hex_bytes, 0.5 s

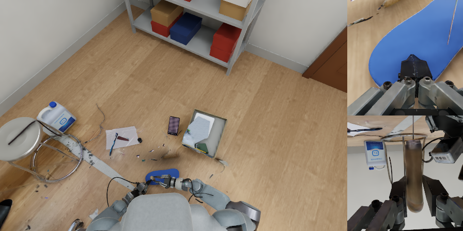R -157 1320 191, -97 16 20, -20 0 -98, 21. L -187 1458 202, 61 46 65, 73 0 -69, 0. Camera 1481, -1 89 45, 100 2 0

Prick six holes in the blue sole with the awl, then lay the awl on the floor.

8E1813800804803801FFF800800800800800800FFF
